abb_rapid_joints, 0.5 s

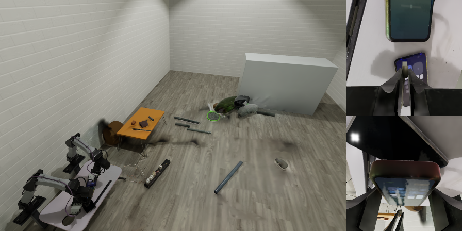R joints 17 125 100 -66 -10 89, 376 -47 322, -7 16 -98, -95 -31 2, 72. L joints -10 118 92 -64 39 54, 350 84 346, -10 -61 -78, -88 -31 36, 9. Camera 1237 -589 1611, -23 79 -56, 96 28 0
T_ROB_R: MoveAbsJ [16.9,124.6,100.1,-66.5,-10.2,89.1], vmax, fine, tool0;
T_ROB_R: g_MoveTo 72.1;
T_ROB_L: MoveAbsJ [-9.7,117.7,92.3,-64.4,38.5,54.3], vmax, fine, tool0;
T_ROB_L: g_MoveTo 9.0;

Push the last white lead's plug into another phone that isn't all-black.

T_ROB_R: g_MoveTo 55.4;
T_ROB_L: MoveAbsJ [-9.7,117.7,92.4,-65.9,38.9,54.4], vmax, fine, tool0;
T_ROB_L: g_MoveTo 0.0;
